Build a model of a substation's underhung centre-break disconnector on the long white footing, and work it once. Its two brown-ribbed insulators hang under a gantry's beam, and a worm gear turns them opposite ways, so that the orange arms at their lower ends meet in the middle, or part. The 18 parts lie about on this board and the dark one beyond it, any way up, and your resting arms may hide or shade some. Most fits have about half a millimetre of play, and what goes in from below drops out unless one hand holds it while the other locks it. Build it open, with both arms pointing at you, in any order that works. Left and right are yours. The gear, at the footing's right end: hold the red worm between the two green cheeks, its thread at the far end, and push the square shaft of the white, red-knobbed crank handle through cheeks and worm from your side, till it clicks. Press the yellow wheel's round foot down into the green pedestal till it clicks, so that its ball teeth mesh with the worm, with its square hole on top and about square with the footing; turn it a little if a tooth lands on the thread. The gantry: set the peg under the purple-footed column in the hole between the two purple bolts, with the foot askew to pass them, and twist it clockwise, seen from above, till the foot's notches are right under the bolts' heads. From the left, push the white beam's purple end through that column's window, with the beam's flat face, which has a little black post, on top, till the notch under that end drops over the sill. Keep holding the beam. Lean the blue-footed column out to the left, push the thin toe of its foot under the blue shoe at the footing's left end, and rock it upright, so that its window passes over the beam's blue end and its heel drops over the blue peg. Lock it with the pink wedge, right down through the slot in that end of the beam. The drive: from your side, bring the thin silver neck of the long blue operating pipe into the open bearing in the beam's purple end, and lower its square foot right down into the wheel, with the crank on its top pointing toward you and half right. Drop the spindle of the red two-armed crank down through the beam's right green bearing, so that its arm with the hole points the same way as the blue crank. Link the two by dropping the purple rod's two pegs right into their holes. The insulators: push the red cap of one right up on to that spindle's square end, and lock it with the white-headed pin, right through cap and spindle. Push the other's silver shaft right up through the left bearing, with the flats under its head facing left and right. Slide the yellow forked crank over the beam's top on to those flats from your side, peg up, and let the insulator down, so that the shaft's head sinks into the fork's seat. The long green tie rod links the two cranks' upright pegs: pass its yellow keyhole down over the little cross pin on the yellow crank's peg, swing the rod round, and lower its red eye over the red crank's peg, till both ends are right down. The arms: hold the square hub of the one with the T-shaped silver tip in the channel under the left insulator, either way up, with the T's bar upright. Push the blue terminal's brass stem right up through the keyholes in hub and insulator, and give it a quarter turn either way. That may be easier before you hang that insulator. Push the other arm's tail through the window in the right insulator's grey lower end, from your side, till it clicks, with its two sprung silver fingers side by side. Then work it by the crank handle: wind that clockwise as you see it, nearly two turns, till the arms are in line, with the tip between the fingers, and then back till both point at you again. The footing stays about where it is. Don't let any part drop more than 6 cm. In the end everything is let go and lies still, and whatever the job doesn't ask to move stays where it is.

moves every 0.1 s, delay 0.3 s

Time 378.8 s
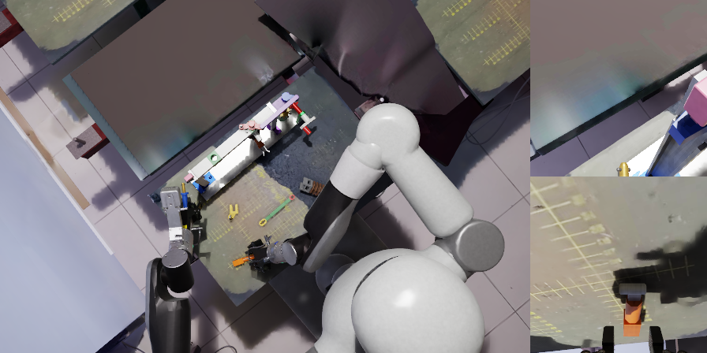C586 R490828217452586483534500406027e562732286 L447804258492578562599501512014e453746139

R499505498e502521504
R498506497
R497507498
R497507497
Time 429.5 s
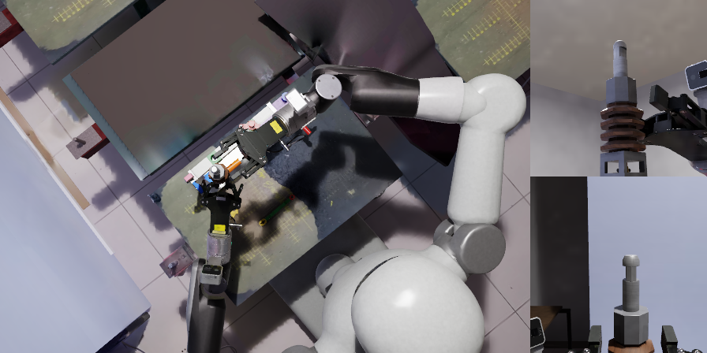C586 R482715272424474440438500578046e610723303 L478742270509450586599500490014e462771136

R495498496
R493498495
R494498496
R497499498
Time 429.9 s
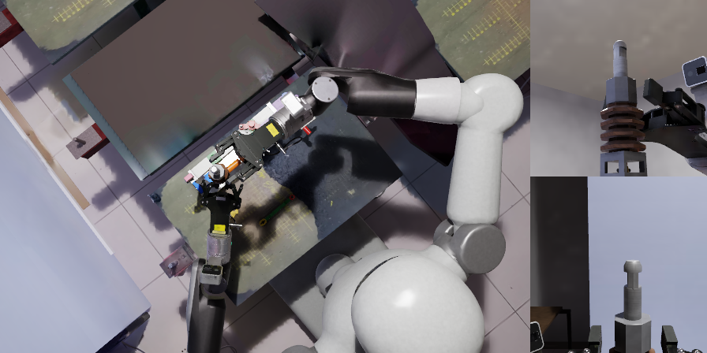C586 R480715270424474440438500578046e608722303 L478742270509450586599500490014e462771136

R498499499e498505501
R499500500500500500460e499505501
R499502501499500500460
R499502502500500499466
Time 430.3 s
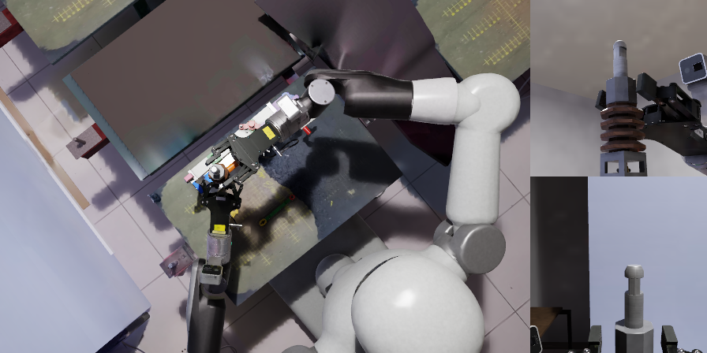C586 R478713269425474440438499578046e607722303 L478742270509450586599500490014e462771136

R499502501500500499473
R499502501500500500473
R500502501500500500473
hold
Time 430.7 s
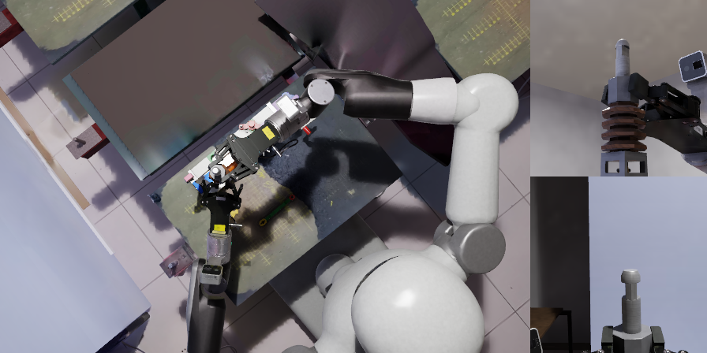C586 R478714269425474439437500578028e608723303 L478743270509450586599500490014e462771136

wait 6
R497502504500508500490 L497499504500493500490
R494503507500515500490 L494499507500485500490
R496501505500516500490 L497498507501483499490
R496500505500516499490 L497498506501484499490
R496500505500517499490 L497498506501484499490
R496500505501517500490 L496497507501483499490
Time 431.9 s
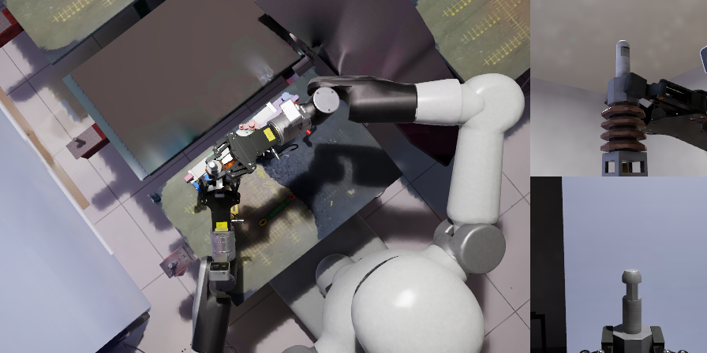C586 R476714272415473454452500588028e610722302 L475743273493451587600501508014e464775139

R495500504501516500490e502498499 L496497507501484499490
R495500505500517500490e499499500 L496497507501484499490
R496500505499516500490 L496497507501485500490e516523527
R496500504500513500490 L497497506502486500490e516521526
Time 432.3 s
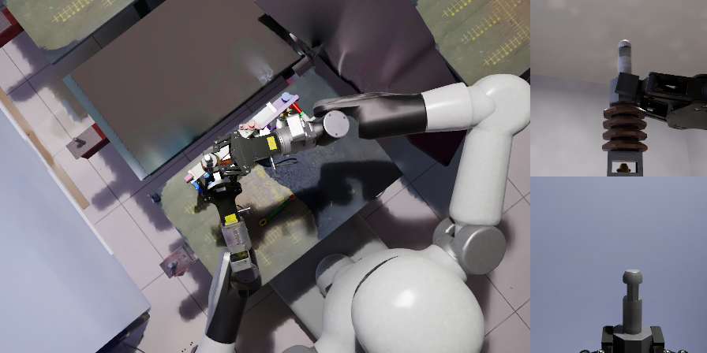C586 R474714275406474477476499597028e613719302 L472743275471451582594500533014e468784147

R496500502501510500490 L497497504502489499490
R496500503500510499490 L497498505501490499490
R495499503500512500490 L496496505501488500490
R495499503500511500490 L496497505501488500490
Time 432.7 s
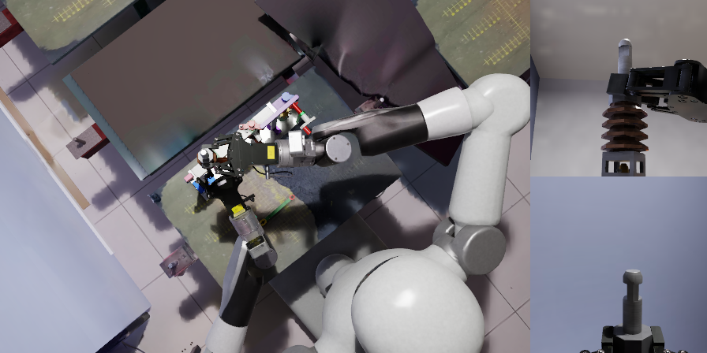C586 R472714278404473497497500600028e610717301 L470743278455451575586500552014e473792157

R497500501500506500490 L499497503501494500490
L501497501
Re501504501 L501497499
Re501504501 L501497499
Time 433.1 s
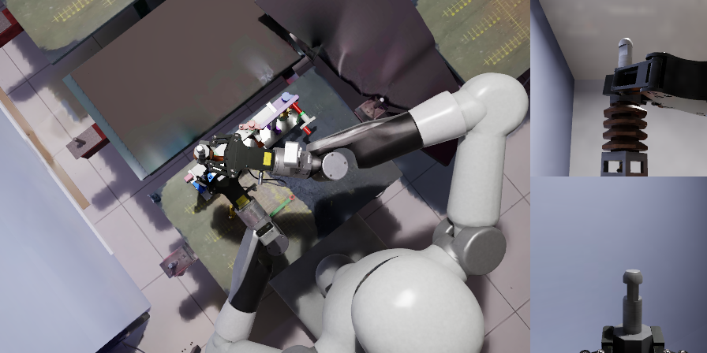C586 R470714280404473511511500599028e607715300 L469743280445451567578499563014e477795164

L501497500
L501498500
L501498500
L501498500
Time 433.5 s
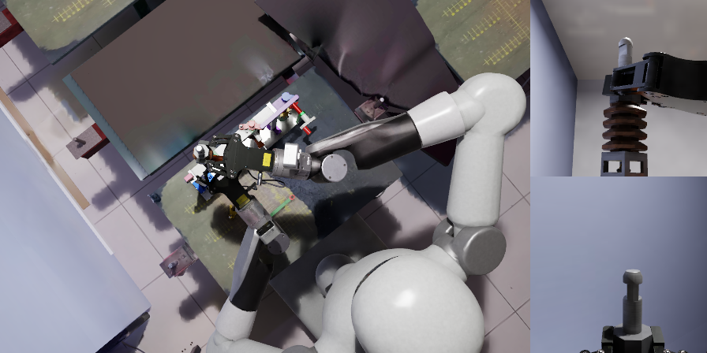C586 R470714280404473511511500599028e606716300 L469743280445451567578499563014e477795165

L501498500
L501498500
L501498500
L501498500
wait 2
L501499500500500501514
L501499500500500501514
L501500500500500500511
R501497500 L499504500
R501497500 L499504500
R500497499 L498504501
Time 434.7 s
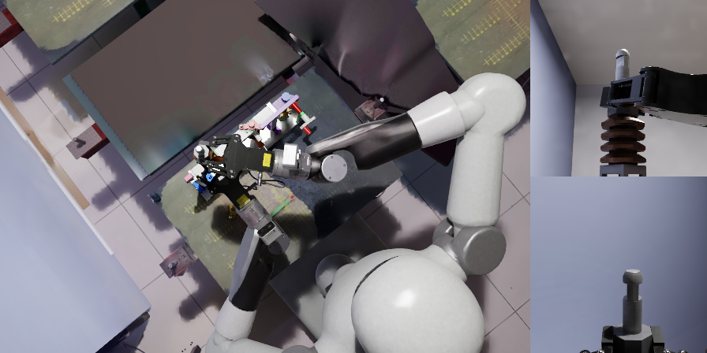C586 R470715280404474511511500599028e606716300 L469742279446449567578500563026e477795165

R500498500 L498504501
R500498500 L505510493
R500497500 L512516484
R500498500 L513523482495502499500
R500498499 L509527484491504500500
R500498499 L501528487486507502500
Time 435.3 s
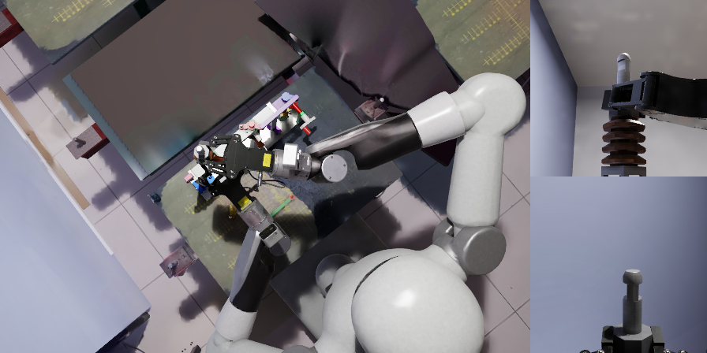C586 R470715280404474511511500599028e606716300 L472742276446448566577499563026e477795161

R500497500 L496530490483509503500e484478454
R501497500 L492527489482509504500e484471455
R501498500 L492528489482509503500
R500497500 L492526489482508504500
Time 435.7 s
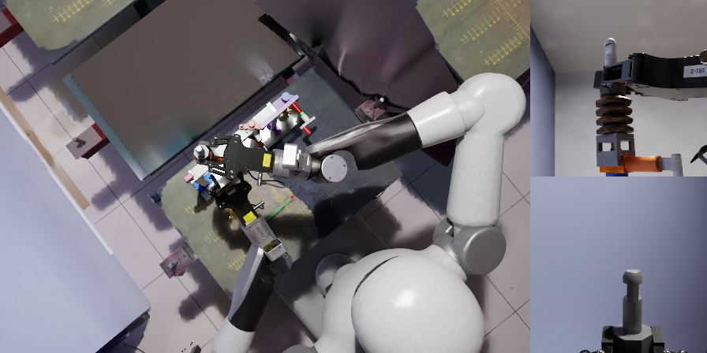C586 R470715279404474511511500599028e606716300 L474751271455458579584511554026e473789148

R500497501 L492526489482508504500
R500497500 L491526489483509504500
R500497500 L491526489483509504500
R500497501 L490526488482509504500
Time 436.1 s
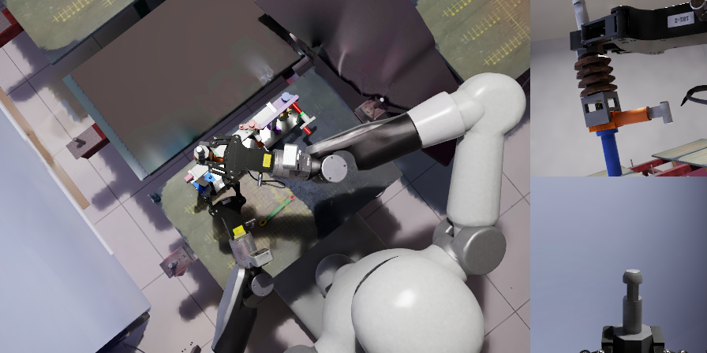C586 R470715279404474511511500599028e606716300 L473761267469477593589527536026e467775133

R500497501 L491524488483509504500
R500497501 L490523489483508504500
R500497500 L489524489483508504500
R500497500 L489523489483508505500
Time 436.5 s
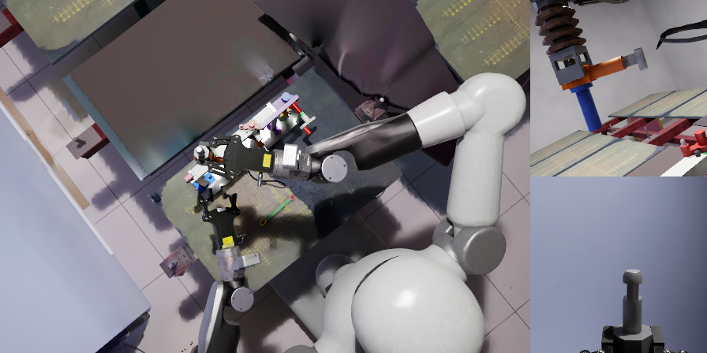C586 R470715279404474511511500599028e606716300 L471770263486499599591538514026e463757123

R500498500 L488523489483508505500
R500498500 L489522489484508504500
R500498500 L488521489484508504500
R500498500 L489521489484508503500
